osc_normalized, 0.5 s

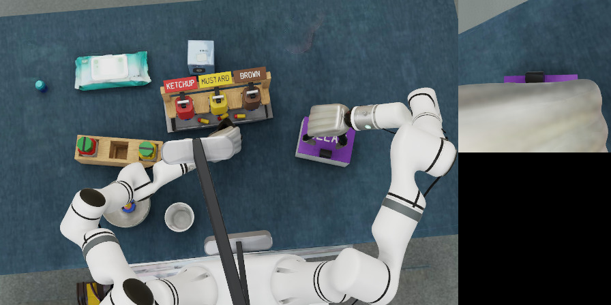R 330 -258 118, -55 -4 -84, 30 92 -24, 52, tips -20 90 127, -33 137 146, -32 81 87, -42 81 67, -56 83 54. L 411 5 25, 50 1 -87, 3 -100 0, 17, tips -4 97 115, 13 118 143, 18 80 84, 35 78 77, 50 82 63. Camera 63 27 1569, 18 -2 -98, -11 -99 0

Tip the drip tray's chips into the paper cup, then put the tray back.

[0.000, 0.000, 0.000, 0.000, 0.000, 0.000, -0.12, 0.000, 0.000, 0.000, 0.000, 0.000, 0.000, 0.000, 0.000, 0.000, 0.000, 0.000, 0.000, 0.000, 0.000, 0.000, -0.354, -0.013, 0.080, 0.015, -0.005, -0.076, 1.00, 0.000, 0.000, 0.000, 0.000, 0.000, 0.000, 0.000, 0.000, 0.000, 0.000, 0.000, 0.000, 0.000, 0.000, 0.000]
